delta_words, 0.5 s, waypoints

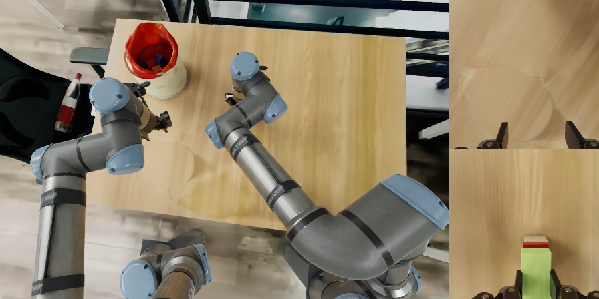R 8 954 345, 0 100 -1, 99 -1 -12, 30. L -272 806 211, 0 100 -1, 92 0 40, 61. Camera 1027, -7 98 19, 100 7 0

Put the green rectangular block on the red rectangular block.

R right 1 down 6 open 30 L right 0 tipaway 0 close 1
